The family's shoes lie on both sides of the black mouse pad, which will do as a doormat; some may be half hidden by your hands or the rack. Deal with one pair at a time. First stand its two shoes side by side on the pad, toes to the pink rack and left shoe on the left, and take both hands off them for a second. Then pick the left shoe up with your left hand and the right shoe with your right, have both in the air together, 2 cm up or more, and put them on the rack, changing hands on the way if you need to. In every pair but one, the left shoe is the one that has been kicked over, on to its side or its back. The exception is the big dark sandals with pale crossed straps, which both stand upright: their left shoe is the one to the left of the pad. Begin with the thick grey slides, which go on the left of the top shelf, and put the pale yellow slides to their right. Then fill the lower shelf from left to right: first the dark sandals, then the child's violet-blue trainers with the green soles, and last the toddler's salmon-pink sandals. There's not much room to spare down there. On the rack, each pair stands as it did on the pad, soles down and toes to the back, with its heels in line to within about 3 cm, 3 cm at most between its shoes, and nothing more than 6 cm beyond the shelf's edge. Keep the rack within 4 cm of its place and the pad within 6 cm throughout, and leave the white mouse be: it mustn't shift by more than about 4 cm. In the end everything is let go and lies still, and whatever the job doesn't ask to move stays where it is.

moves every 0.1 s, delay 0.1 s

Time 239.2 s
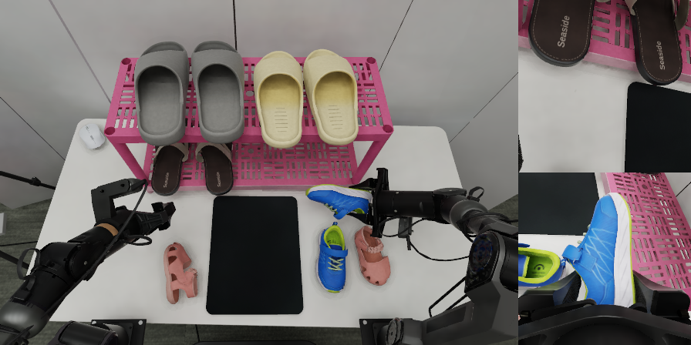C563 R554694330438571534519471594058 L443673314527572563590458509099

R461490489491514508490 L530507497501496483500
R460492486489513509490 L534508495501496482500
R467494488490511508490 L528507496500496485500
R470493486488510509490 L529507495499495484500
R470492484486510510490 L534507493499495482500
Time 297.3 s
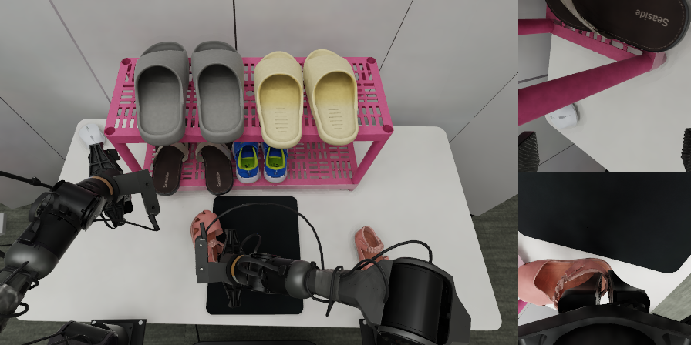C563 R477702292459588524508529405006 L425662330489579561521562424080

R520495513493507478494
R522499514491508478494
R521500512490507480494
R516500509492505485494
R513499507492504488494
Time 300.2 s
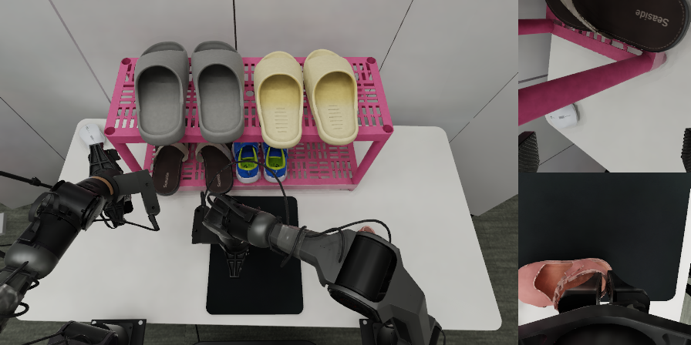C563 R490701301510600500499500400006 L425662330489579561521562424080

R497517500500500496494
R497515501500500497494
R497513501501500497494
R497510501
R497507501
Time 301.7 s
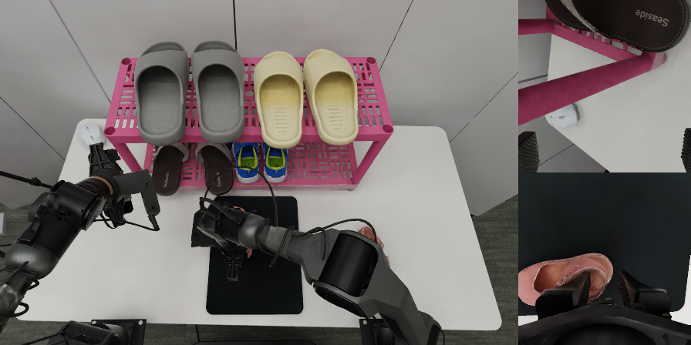C563 R489707301515599499499499400035 L425662330489579561521562424080

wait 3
R496488500500500503500
R493476499500500506500
R494458501500502511500
R496444502499504515500
R512454509497512511500
R529470514496518506500
R527487510496515501500
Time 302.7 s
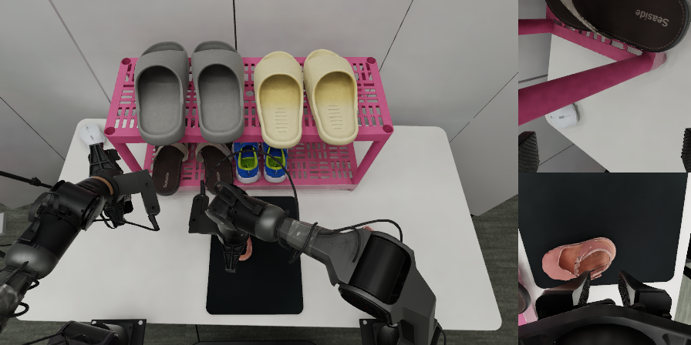C563 R489691305500600500489500401035 L425662330489579561521562424080

R530495509495517499515
R533498510495520498515
R540500511494524497517
R543501513495526497511
R545501510495526496515
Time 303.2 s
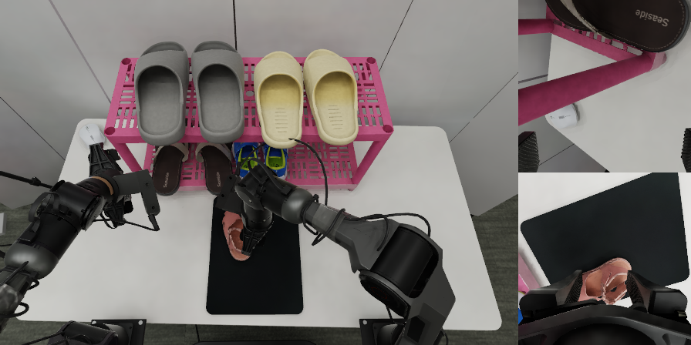C563 R502692310502600496466497406057 L425662330489579561521562424080

R545501507495525496511
R531499502496517498505
R531498499496517498511
R536497497496518498511
R531497496496516498505
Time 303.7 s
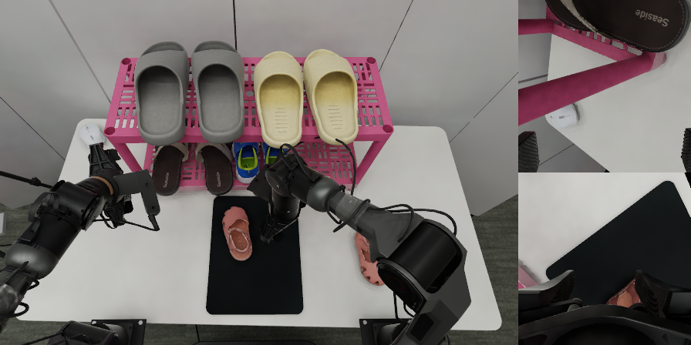C563 R517693314505599491441496420078 L425662330489579561521562424080

R534496494496517498511
R537495492496518497511
R535495491496517497505
R537495489497517497500
R540495487496517497500
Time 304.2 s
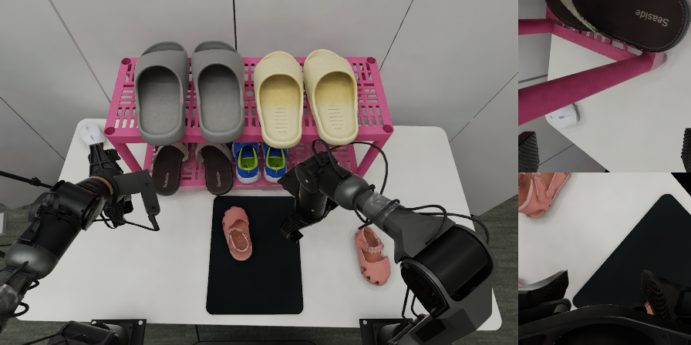C563 R531692313506599487423496436091 L425662330489579561521562424080

R541495487496517497500
R542496488497517497500
R543497489497516497500
R546498490497516497500
R533498492497511497500
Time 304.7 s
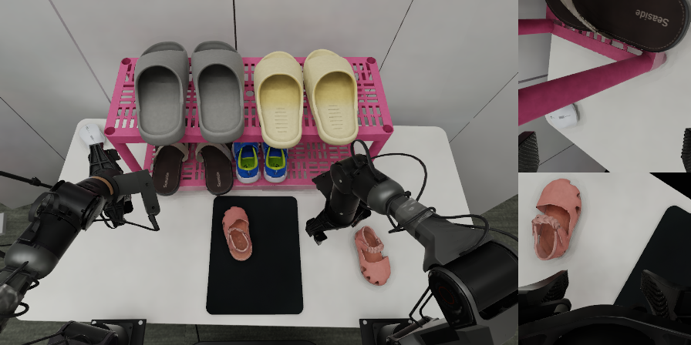C563 R547691309505598482411497455091 L425662330489579561521562424080

R532500496497510497500
R535502500497511498500
R539503502496512498500
R534503501496509498500
R525509498496506498500
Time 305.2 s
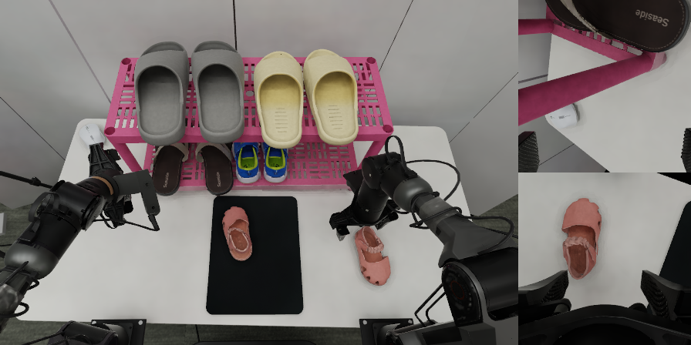C563 R561692311505598480404499472091 L425662330489579561521562424080

R518513497496503498500
R514515496496502499500
R511514497497501500500
R509512498498501500500
R508510498
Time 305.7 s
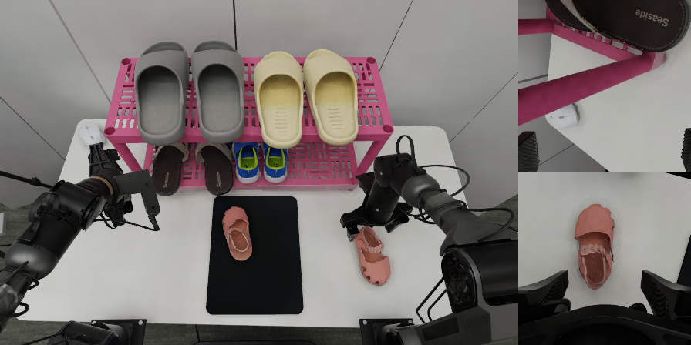C563 R567696311505597476403500477091 L425662330489579561521562424080

R508509498499501500500
R508509498
R507510498498501500500
R506508497
R504505497
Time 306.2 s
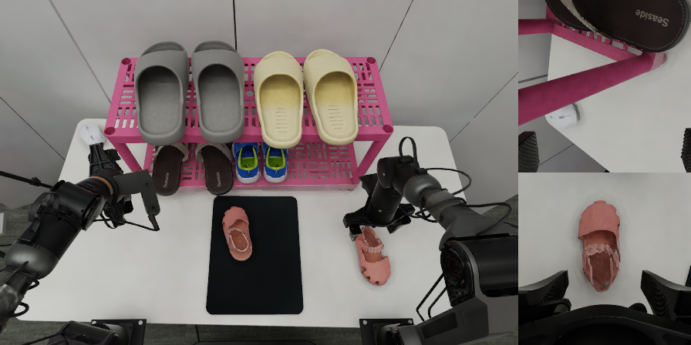C563 R569699311505597476402500479091 L425662330489579561521562424080

R503503497
R502503497
R502503497
R502503497
R502502497
R501501498
hold
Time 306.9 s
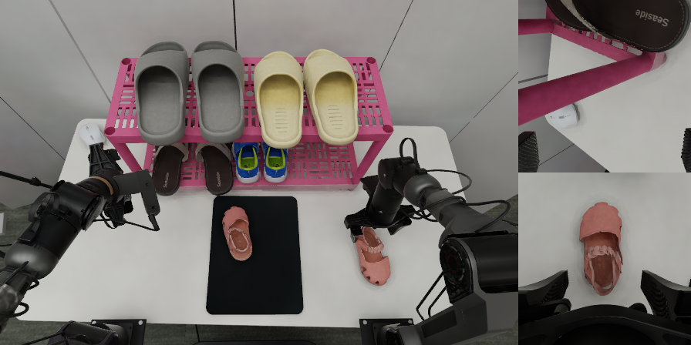C563 R570700311505597475402499479091 L425662330489579561521562424080

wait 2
R501512497
R501523494
R502529492
R501530494
R501525496
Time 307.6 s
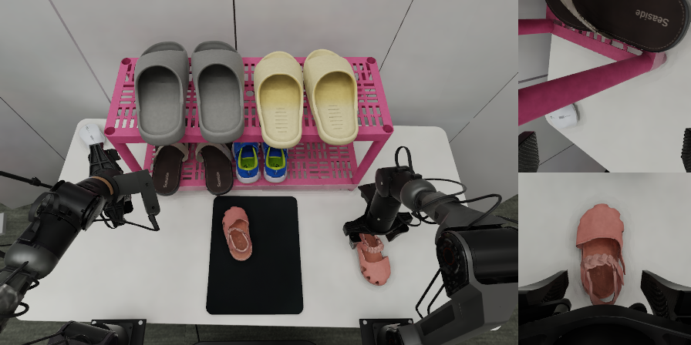C563 R571707308505596474402499479091 L425662330489579561521562424080

R501521497
R501517498
R501514498
R501508499
R500504500
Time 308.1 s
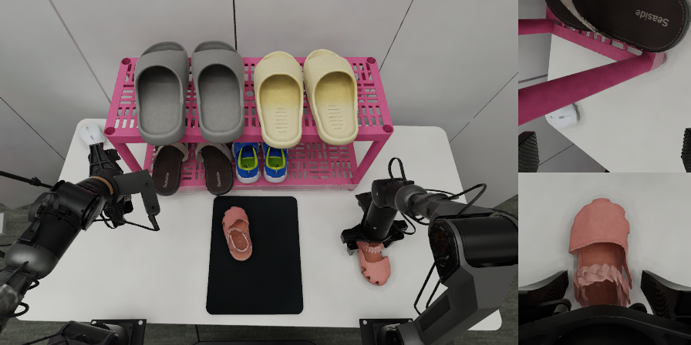C563 R571715306505597475402499479091 L425662330489579561521562424080

hold
hold
R500500500500501499460
R500500500500501499460
R500500500500501500460
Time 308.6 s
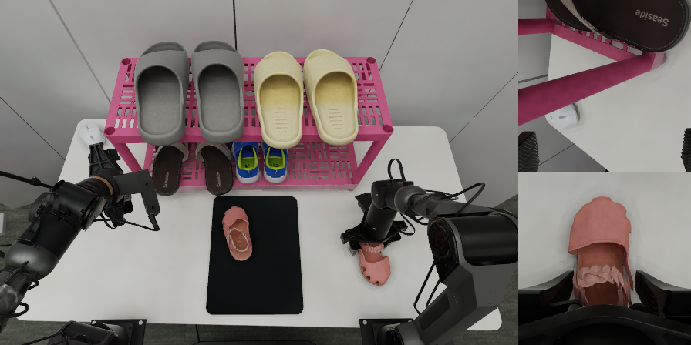C563 R571716306505597475402499478069 L425662330489579561521562424080

R499500500500500500460
R499500500500500500460
R499500500500500500460
R499500500500500500460
hold
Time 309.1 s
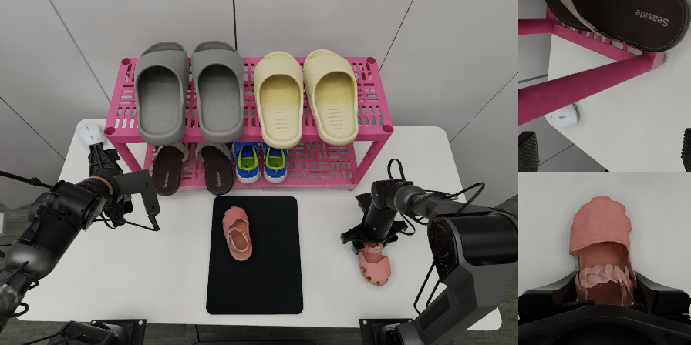C563 R571716306505597475402500479059 L425662330489579561521562424080

hold
R500487500
R500474500
R497470500500493500490
R493471501501486501490
R490483501502479502490
R489493500502475502490
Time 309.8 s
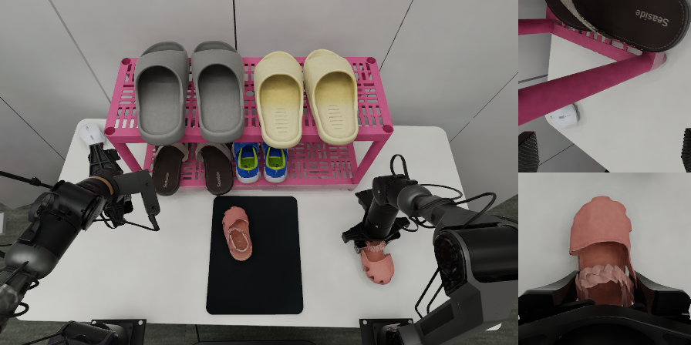C563 R570709306507597476405499469059 L425662330489579561521562424080

R489497499502474502490
R489498497503473501490
R489497499504473502490
R488496502504473502490
R487495505504473502490
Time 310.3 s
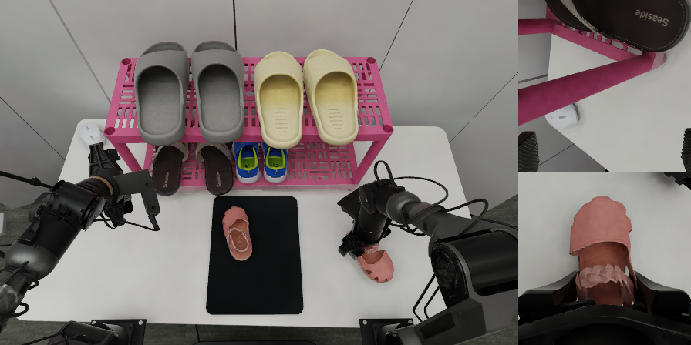C563 R566709304512597480419497441059 L425662330489579561521562424080

R487495507504473502490
R486495508504473502490
R485495510503473502490
R484495511503472502490
R483494513503472502490
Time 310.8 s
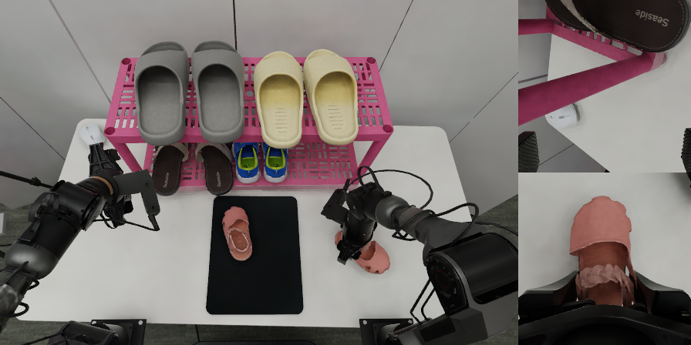C563 R560709306515598486445497416059 L425662330489579561521562424080

R482494515503473502490
R481495515502473502490
R480496514502473502490
R480497513502472502490
R479497513502472501490
